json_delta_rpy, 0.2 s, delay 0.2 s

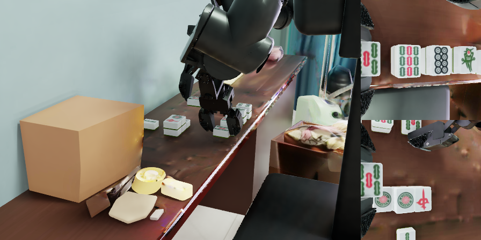R 317 -52 86, -1 48 -88, 100 2 1, 45. L 204 29 30, 1 -48 -88, -100 0 -1, 45. Camera -135 1104 478, 38 -86 -35, -92 -40 0

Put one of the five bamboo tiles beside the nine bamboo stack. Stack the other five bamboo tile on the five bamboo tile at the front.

{"right": {"position": {"x": -23.4, "y": 3.9, "z": -2.6}, "rotation": {"roll": -0.4, "pitch": 0.1, "yaw": -0.7}, "grip": 0.41}, "left": {"position": {"x": 0.1, "y": -0.2, "z": -0.3}, "rotation": {"roll": 0.0, "pitch": 0.4, "yaw": 0.0}, "grip": 0.75}}
